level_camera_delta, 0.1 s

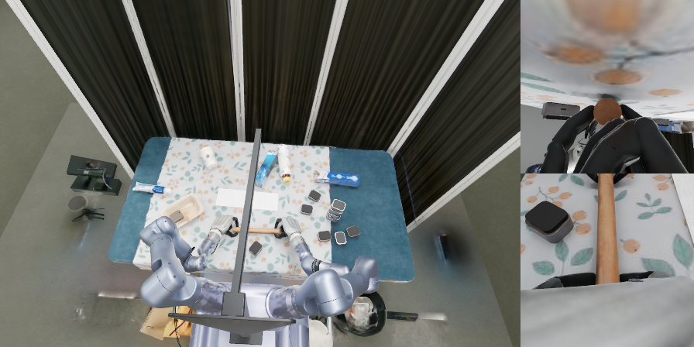R 88 1315 477, -77 64 0, 5 6 100, 24, tips -11 96 117, -25 118 139, -30 80 93, -38 85 71, -52 85 59. L -92 1315 483, 82 57 -7, 5 6 100, 24, tips 19 94 114, 42 118 135, 34 78 80, 43 82 63, 56 84 49. Camera 1329, 1 86 52, 100 -1 0

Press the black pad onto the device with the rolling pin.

R500501502501499500525t500500500i500501500r500500500 L500501501501500500525t500500500i500501500
